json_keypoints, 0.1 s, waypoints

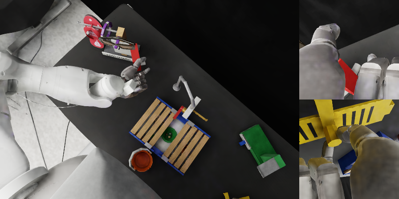R 307 -358 67, -4 35 -94, -99 -14 -1, 15, tips -39 -88 192, -37 -110 193, -19 -80 96, 0 -82 92, 20 -87 81. L 483 248 170, 99 -12 0, -3 -30 -95, 64, tips -51 65 200, -50 139 200, -17 78 100, 1 80 93, 21 83 84. Camera 261 25 998, 15 14 -98, 68 -73 0
{"right": {"points": [312.1, -399.3, 179.4, 324.7, -355.2, 67.2, 290.3, -360.1, 66.8], "thumb": [-39.1, -87.7, 192.0], "index": [-36.7, -109.7, 192.9], "middle": [-19.2, -79.7, 96.3], "ring": [0.2, -82.2, 92.4], "little": [20.1, -87.4, 80.9]}, "left": {"points": [363.8, 262.9, 169.5, 481.5, 236.0, 129.4, 484.4, 261.0, 209.9], "thumb": [-51.0, 64.8, 199.9], "index": [-49.7, 139.3, 200.0], "middle": [-16.7, 78.4, 100.4], "ring": [1.1, 79.8, 92.8], "little": [20.8, 82.6, 84.4]}}

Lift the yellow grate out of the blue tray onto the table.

{"right": {"points": [311.1, -404.1, 178.0, 316.4, -360.6, 65.8, 296.6, -363.4, 65.6], "thumb": [-39.1, -87.3, 192.2], "index": [-36.5, -109.3, 192.7], "little": [20.0, -87.5, 80.8]}, "left": {"points": [363.7, 264.0, 167.8, 481.5, 235.5, 128.0, 483.9, 262.0, 210.5], "thumb": [-50.5, 65.9, 199.8], "index": [-49.4, 138.5, 200.0], "ring": [1.2, 79.7, 92.9]}}
